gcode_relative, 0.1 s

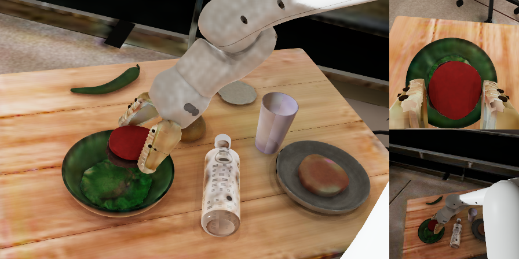R 497 119 99, -14 60 -79, 97 23 1, 92. Camera -110 220 704, 71 -24 -67, -20 -97 13

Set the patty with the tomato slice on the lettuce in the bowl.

G91 G1 X-0.5 Y0.1 Z-0.2 A-0.3 B0.2 C0.1 S89.0
